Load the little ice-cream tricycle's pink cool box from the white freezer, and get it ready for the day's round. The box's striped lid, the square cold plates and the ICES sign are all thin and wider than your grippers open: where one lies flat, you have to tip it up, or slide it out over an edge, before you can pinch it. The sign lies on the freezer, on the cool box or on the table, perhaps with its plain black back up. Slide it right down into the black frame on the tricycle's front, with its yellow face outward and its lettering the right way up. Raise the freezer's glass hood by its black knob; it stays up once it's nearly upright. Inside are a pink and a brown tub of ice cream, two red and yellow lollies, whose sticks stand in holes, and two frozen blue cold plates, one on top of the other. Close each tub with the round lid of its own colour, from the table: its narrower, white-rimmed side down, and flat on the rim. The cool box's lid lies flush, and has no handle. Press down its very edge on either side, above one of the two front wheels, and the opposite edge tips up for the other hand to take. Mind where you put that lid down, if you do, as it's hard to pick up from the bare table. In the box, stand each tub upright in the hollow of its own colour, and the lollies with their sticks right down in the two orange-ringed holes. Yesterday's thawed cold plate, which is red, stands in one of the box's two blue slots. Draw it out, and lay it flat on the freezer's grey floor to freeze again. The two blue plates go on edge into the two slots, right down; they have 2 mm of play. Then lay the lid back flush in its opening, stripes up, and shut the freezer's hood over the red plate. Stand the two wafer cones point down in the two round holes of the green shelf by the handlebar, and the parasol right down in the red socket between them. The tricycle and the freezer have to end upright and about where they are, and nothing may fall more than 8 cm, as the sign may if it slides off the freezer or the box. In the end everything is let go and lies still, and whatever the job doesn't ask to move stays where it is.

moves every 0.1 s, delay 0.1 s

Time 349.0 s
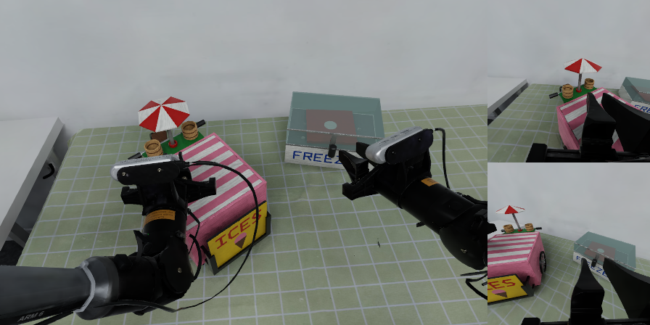C549 R541606344456525587589496546033 L461604342488516598599501512017

hold
hold
hold
hold
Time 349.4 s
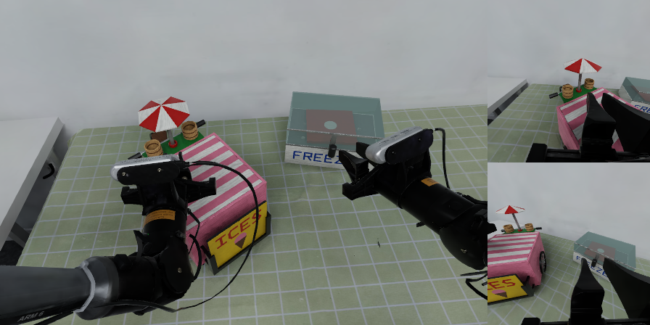C549 R541606344456525587589496546033 L461604342488516598599501512017

hold
hold
hold
hold
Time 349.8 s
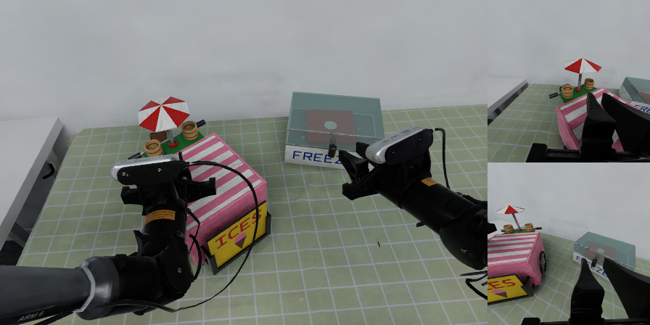C549 R541606344456525587589496546033 L461604342488516598599501512017

done
